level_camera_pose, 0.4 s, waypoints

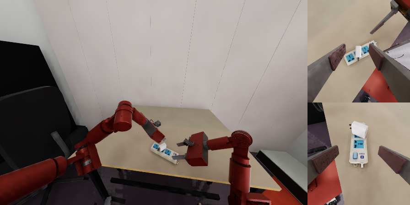R 135 469 342, -62 69 36, 50 0 87, 86. L 40 393 383, 49 81 32, 54 1 -84, 51. Base. Camera 554, 0 42 91, 100 0 0
R534617335438569536550500587086 L510598346549581532554501416051 B500500500

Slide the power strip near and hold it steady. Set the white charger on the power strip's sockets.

done
